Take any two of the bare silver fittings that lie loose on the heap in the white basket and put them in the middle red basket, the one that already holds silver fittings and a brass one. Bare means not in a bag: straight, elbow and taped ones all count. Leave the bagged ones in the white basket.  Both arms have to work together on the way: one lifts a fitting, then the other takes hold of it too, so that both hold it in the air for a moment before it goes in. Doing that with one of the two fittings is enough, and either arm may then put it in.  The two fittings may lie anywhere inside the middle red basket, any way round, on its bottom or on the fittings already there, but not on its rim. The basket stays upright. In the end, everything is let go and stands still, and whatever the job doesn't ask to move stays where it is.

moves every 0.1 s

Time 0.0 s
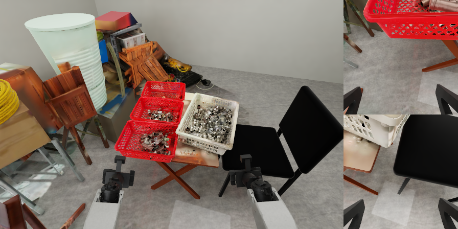C542 R583691357506564577599488502089e576658207 L438692360491562578599517498089e447658209 E500542

R497497494498497499500 L509496497498500499500 E499499
R493494489497493497500 L519492494496501497500
R492491484496490496500 L530486492496501496500
R494492480495489495500 L537485491495502495500
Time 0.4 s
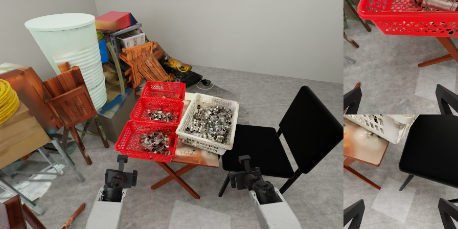C542 R580688353500567574598486512089e582657204 L444689357492567573599514497089e449658209 E500542

R498494486496492496500 L528490494496501496500
R497494486496492495500 L526489494496501496500
R494492483495491495500 L529487492495501496500
R489491482495489496500 L533484492495501496500
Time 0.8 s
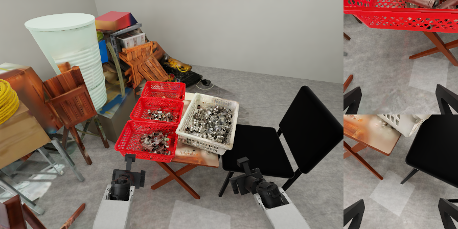C542 R576685346494572570595483526089e592654201 L454686353496573568599510496089e455657208 E500542

R495491482495489495500 L538484492498502495500
R499493489497494496500 L525487495496501496500
R498489488497494496500 L523486493494501496500e405478519
R493488485496492496500e523490498 L526484492493501496500e381483530
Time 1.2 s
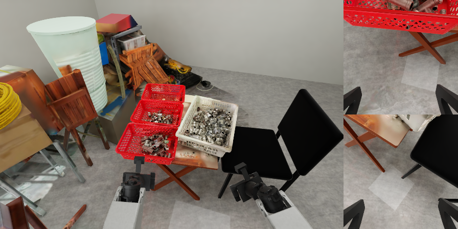C542 R572687344489576564590480538089e600651203 L462688352500575566600503497089e455657209 E500542

R490489481495488496500 L532481487491502497500e376484537
R496492481495489494500 L537478481488502497500e390481542
R498494482495490494500 L543480476486503496500e408481542
R494493482496489495500 L549482471484504496500e426482542
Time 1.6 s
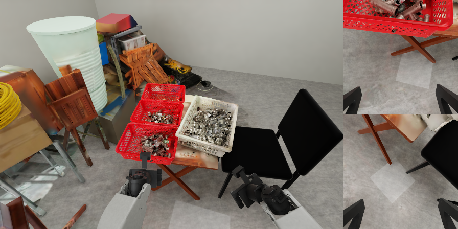C542 R569682336484581557582478554089e611646202 L471682352504578563600498496089e436655215 E500542

R493493481495489495500 L550483469484504496500e444484541
R493494481495490495500e462518486 L549483471484504496500e463488538
R488494479494490496500e471504488 L549481473486503496500e488486526
R480493474493488497500e493484492 L547480478488503495500e506482514
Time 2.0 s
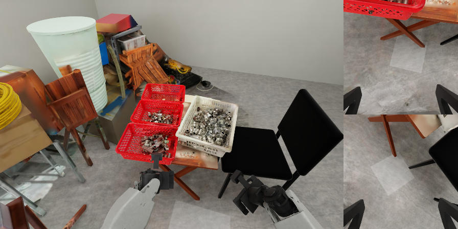C542 R566681328481586548571478567089e607647199 L486678343510586550599492494089e428651224 E500542

R486490478494489497500 L542479487494504493500
R499487492498495497500 L519484496496500498500
R501486491498493495500e501467497 L518486494494500499500
R494487484495491495500e500466496 L522486492493500498500
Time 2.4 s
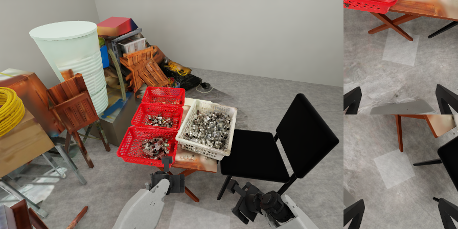C541 R569683325481589542561477576089e615642200 L500678343515588544599487493089e438649227 E500542

R488487481494490497500 L525484491494500498500
R490487483496491498500 L525485492494500498500
R498488487497493496500e499468496 L520488492495501498500
R500489490497494496500e497480497 L514490494496500499500
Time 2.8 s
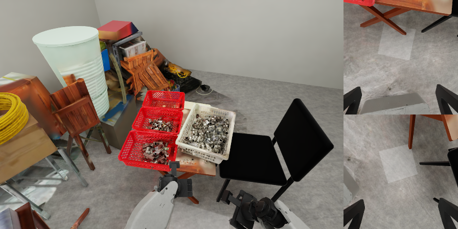C542 R568690315480592534550480584089e618642195 L510685336518590539598483493089e446651222 E500542

R495491491497495498500 L511490496497500499500
R494494495498497500500 L508494497
R496495495498497499500 L504496498
R497495495499497499500e490501496 L502497499
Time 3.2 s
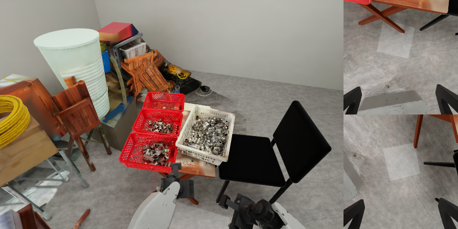C541 R567694313479593529546483587089e618644196 L513689337518591537598483494089e449654224 E500542

R498496495499496498500e488504495 L502499499
R494495495499497499500 L502499499
R491497493498497500500
R496497497e493502498
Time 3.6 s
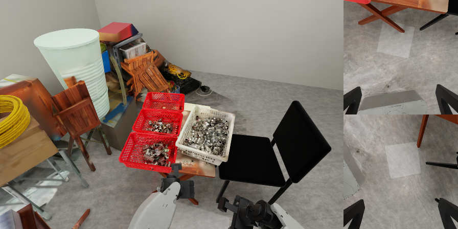C541 R565694311479594527542484589089e616645195 L513689337518591537598483493089e449654224 E500542

R500498501e492503498
R500498502
R495499499
R496499500
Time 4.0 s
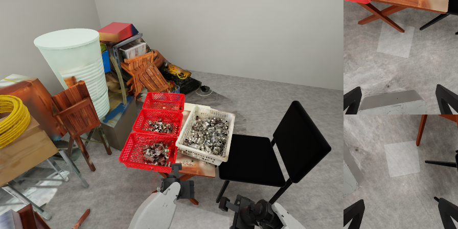C541 R567693311481594527542483589089e615645195 L513690336518591537598483493089e449654224 E500542

R498499500
hold
hold
R500498501
R500498501
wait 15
B505501500
B510501500
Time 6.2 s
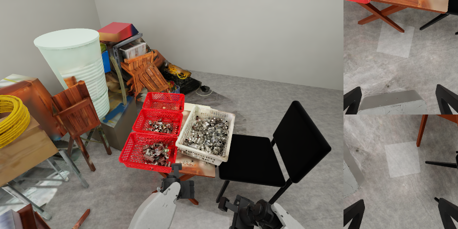C541 R566693311480594527542483589089e614646195 L513690336519591537598483493089e449654224 E500542

B514502500
B518502500
B519503500
B520503500
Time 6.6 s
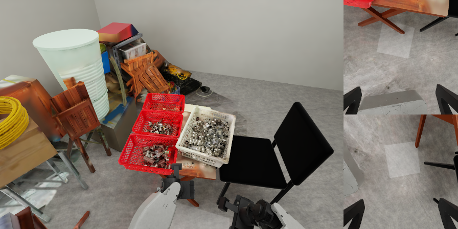C542 R562695312480594527542483589089e611647195 L510692337519591537598483493089e445655224 E500542

B520503500
B520503500
B520503500
B520503500
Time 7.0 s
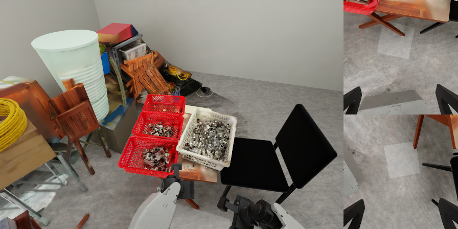C542 R566692313479594526540483590089e617645198 L513689337518591537598483495089e451653223 E500542

B520503500
B520504500
B519504500
B519504500
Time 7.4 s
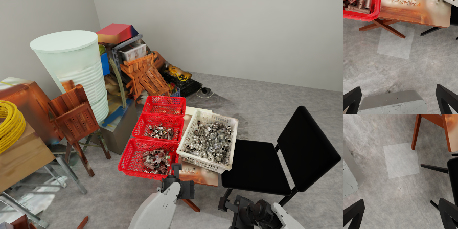C541 R562695312480594527541483590089e611647196 L509691337518591537598483494089e445655224 E500542

B519503500
B520503500
B520503500
B520503500
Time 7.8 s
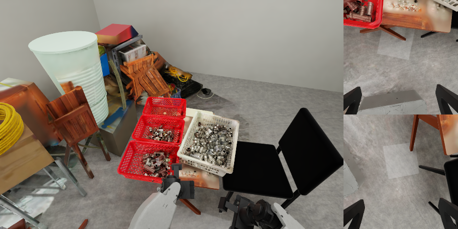C541 R564692311480594527541483590089e613645195 L511689336518591537598483494089e447653223 E500542

B520503500
B520503500
B520503500
B520503500
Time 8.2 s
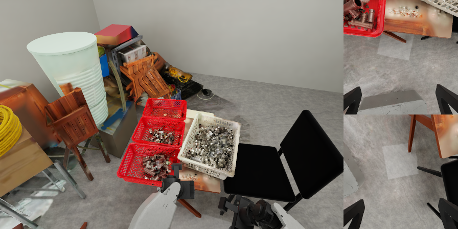C541 R562697314480594527542483589089e611649198 L510693339519591537598483493089e445657227 E500542

B519503500
B519503500
B519503500
B520503500
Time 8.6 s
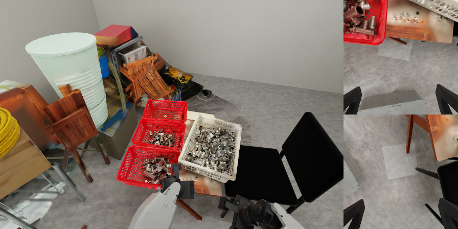C542 R563695310480594527542483589089e611647194 L510691335519591537598483493089e445655223 E500542

B520504500
B520504500
B520504500
B520503500
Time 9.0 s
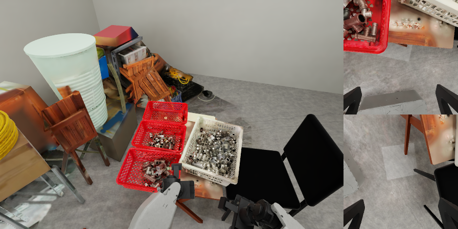C542 R563697316480594527541483590089e612649199 L511693341518591537598483493089e447657228 E500542

B520503500
B520503500
B520503500
B519503500
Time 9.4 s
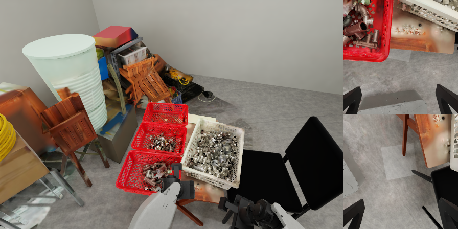C542 R563697309480594527542483589089e612649193 L511693335519591537598483493089e446657222 E500542

B519503500
B519503500
B520503500
B520503500
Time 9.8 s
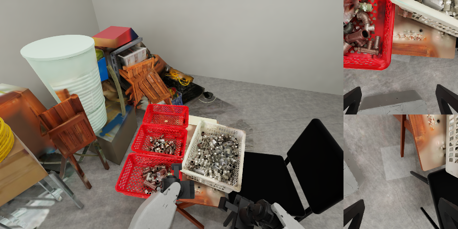C541 R565695312480594527540483590089e615647197 L512691337518591537598483495089e449655223 E500542

B520503500
B520503500
B520503500
B520504500
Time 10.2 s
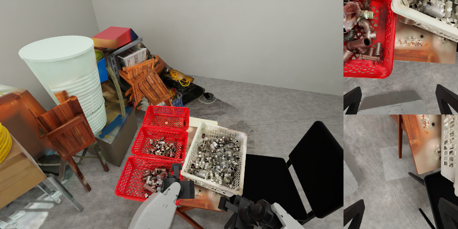C541 R564693310480594527542483589089e612645193 L511689335519591537598483493089e446653223 E500542

B520504500
B519504500
B519503500
B519503500
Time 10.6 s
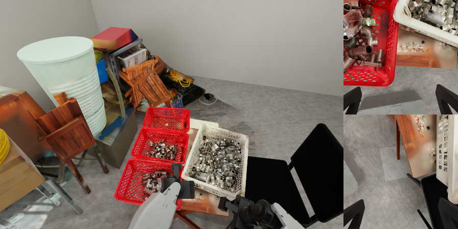C541 R561693313480594527543483589089e608645196 L509689339519591537598483492089e443653227 E500542

B520503500
B520503500
B520503500
B520503500
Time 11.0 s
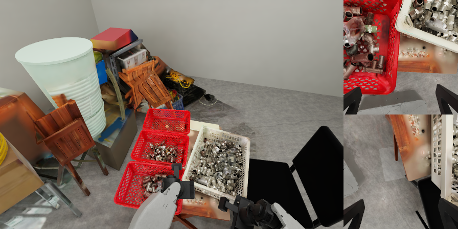C541 R562695311480594527542483589089e610647195 L509691337519591537598483493089e445655224 E500542

B520503500
B520503500
B520503500
B520503500
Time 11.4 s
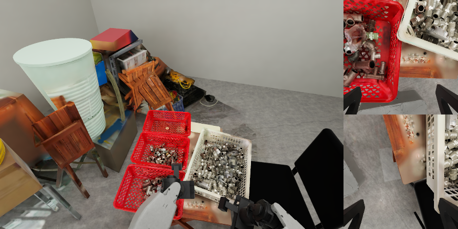C540 R565692315480594527542483589089e612645198 L512689340519591537598483492089e447653228 E500542

B520503500
B519503500
B519503500
B519504500
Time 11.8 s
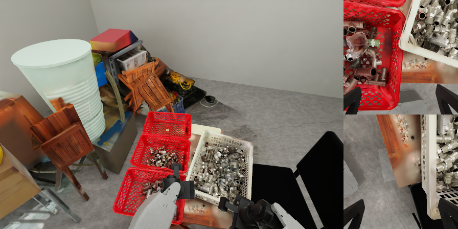C541 R564693315480594527542483589089e612645199 L511689340519591537598483493089e446653228 E500542

B520504500
B520504500
B520503500
B520503500
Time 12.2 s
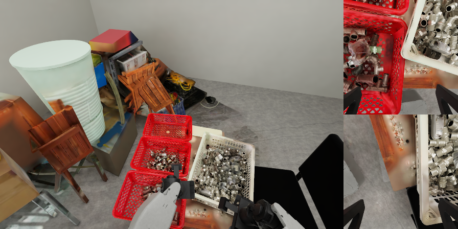C541 R562693311480594527542483589089e610645195 L509690336519591537598483493089e445653224 E500542

B520503500
B520503500
B520503500
B520503500
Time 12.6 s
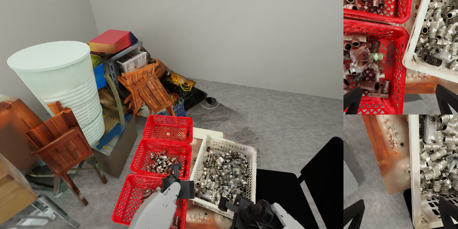C541 R566689311480594527542483589089e614642195 L513686336519591537598483493089e448650224 E500542

B519503500
B519503500
B519503500
B520503500
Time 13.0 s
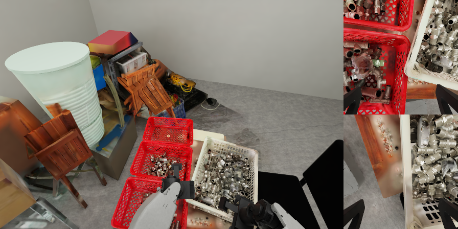C542 R563696311480594527540483590089e613648195 L510692335518591537598483494089e447656222 E500542

B520503500
B520504500
B520504500
B520504500
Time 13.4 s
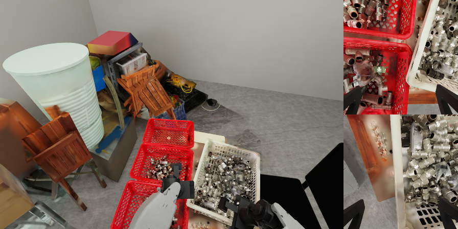C542 R564694314480594527542483589089e613647197 L512691339519591537598483493089e447655227 E500542

B520503500
B520503500
B519503500
B519503500
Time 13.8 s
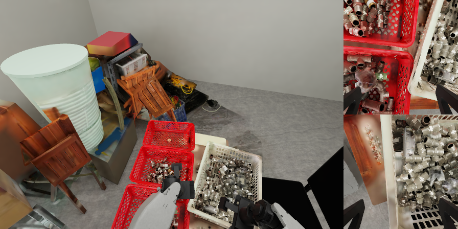C542 R564695310480594527542483589089e612647193 L511691336519591537598483493089e446655223 E500542

B519503500
B520503500
B520503500
B520503500
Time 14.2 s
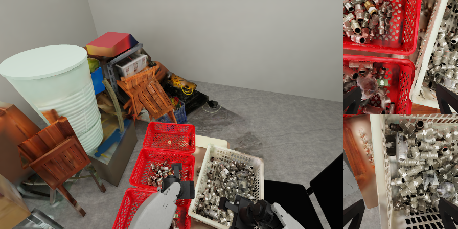C541 R563689316480594527541483589089e612641200 L511685341519591537598483493089e446649228 E500542

B520503500
B520503500
B520503500
B519503500
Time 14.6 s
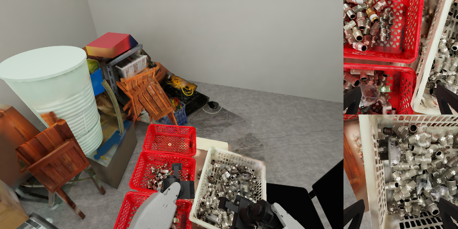C541 R565694311480594527542483589089e614646195 L512690337519591537598483493089e448654224 E500542

B519503500
B519504500
B520504500
B520504500
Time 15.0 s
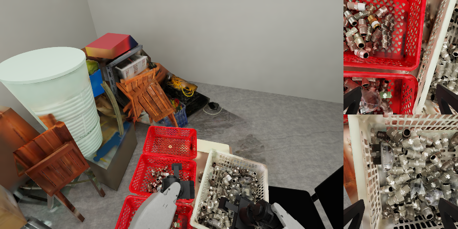C542 R563696309480594527541483590089e612648193 L510692334518591537598483494089e447656221 E500542

B520503500
B520503500
B520503500
B520503500
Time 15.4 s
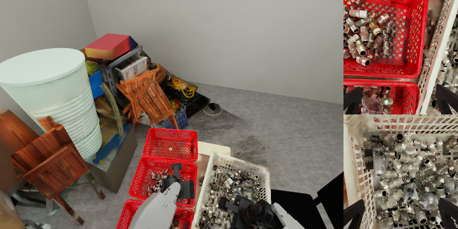C541 R561694310480594527543483589089e608646193 L509690336519591537598483492089e443654224 E500542

B520503500
B520503500
B519503500
B519503500
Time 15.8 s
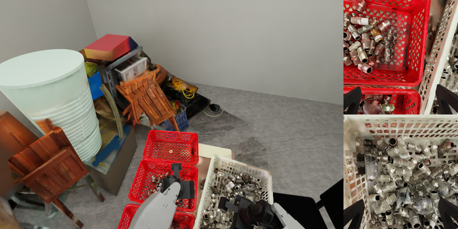C542 R563697312480594527541483589089e612650195 L511694337519591537598483493089e446658224 E500542

B514503500
B510502500
B505501500
hold
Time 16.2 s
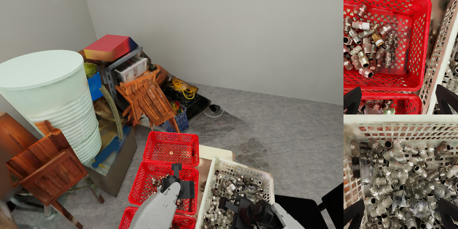C541 R561694310480594527541483589089e610646193 L509690335518591537598483493089e444654222 E500542

hold
hold
R501509499502500498489
R501519499504501497489
R500531496504502496481e474505483
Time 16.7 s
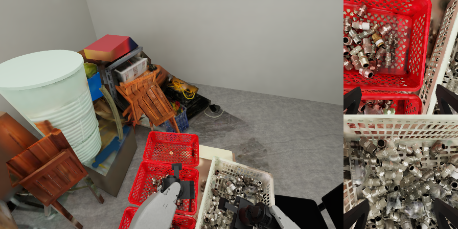C541 R563698311484593532541477588075e608647192 L509690335518591537598483493089e444654222 E500542

R498536493502502496487e470506482
R496529494502502497493
R498522497502501498490
R501518500502500498490
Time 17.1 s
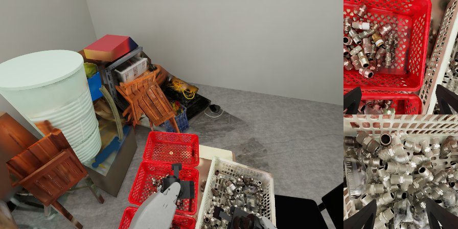C541 R561709309487593535542473587057e599649187 L509690335518591537598483493089e444654222 E500542

R502515501501501498495e484502496
R501513501501501498500e482502496
R497509501
R497508499
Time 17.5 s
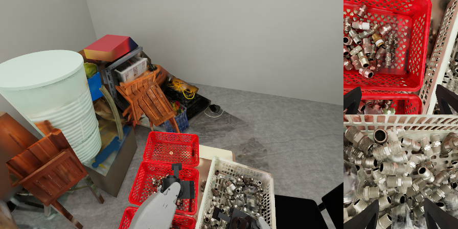C541 R562714311490592537542470585054e594650186 L509690335518591537598483493089e444654222 E500542

R500507500
R501506502501500499500
R501506503e490501500
R499505502e489501501
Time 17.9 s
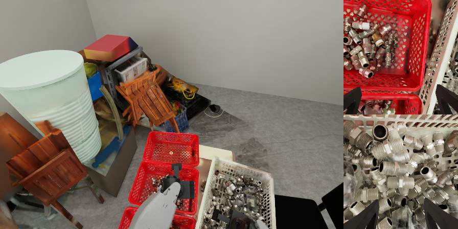C541 R562717311491592538542469585054e592651186 L509690335518591537598483493089e444654222 E500542

R498503501
hold
hold
hold
hold
hold
hold
R500498500
R500498500
hold
R500498500
hold
R500498500
R500498500
R499498500
hold
R500498500
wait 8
R500501501
R500504503499500500500
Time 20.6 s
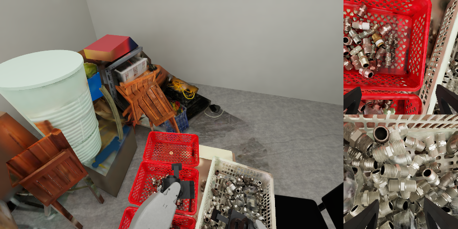C541 R562719311491592538542469585054e590651186 L509690335518591537598483493089e444654222 E500542

R500504502
R501504503
R499505503499500501500
R499505502
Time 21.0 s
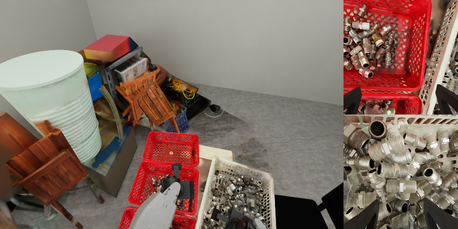C541 R563721312491593536542470586054e590652188 L509690335518591537598483493089e444654222 E500542

R499504503
R498504503
R498505502499500501500
R497504502
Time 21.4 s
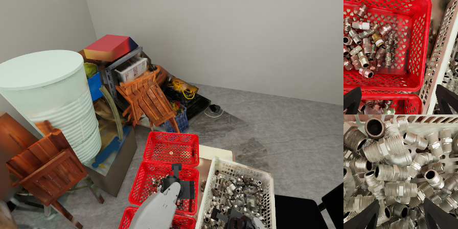C541 R563723313491593536542471586054e590652189 L509690335518591537598483493089e444654222 E500542

R497504503
R497504502
R497505502
R497505502
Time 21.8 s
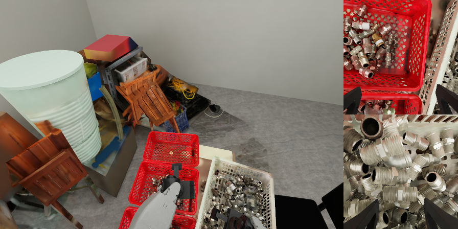C541 R563726314491593536542471586054e589652191 L509690335518591537598483493089e444654222 E500542

R497504502
R496504502
R496505503
R496505502
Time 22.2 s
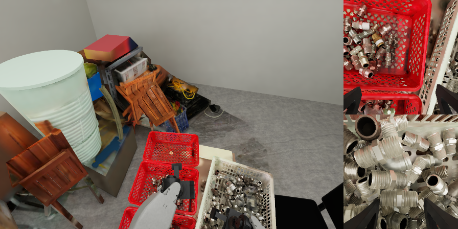C541 R563727315491593536542471586054e588653192 L509690335518591537598483493089e444654222 E500542

R497502501
R500500500500500500500 B500500500
R500500500
R499498500
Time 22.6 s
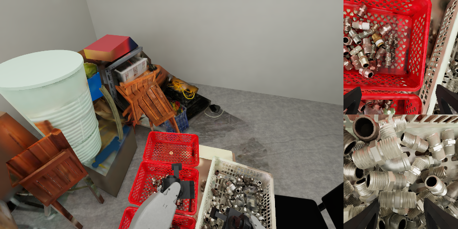C541 R563727316491593536542471586054e588653192 L509690335518591537598483493089e444654222 E500542

hold
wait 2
R500498500501500501495
R500498500501500501495
R500499499500500500490
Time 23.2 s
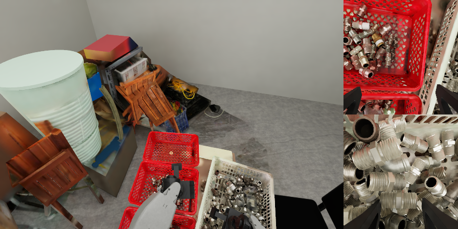C541 R563727316491593536542470586047e588653192 L509690335518591537598483493089e444654222 E500542

R500499500500500500490
R500498500500500500490
R500498500500500500490
R500498500500500500495
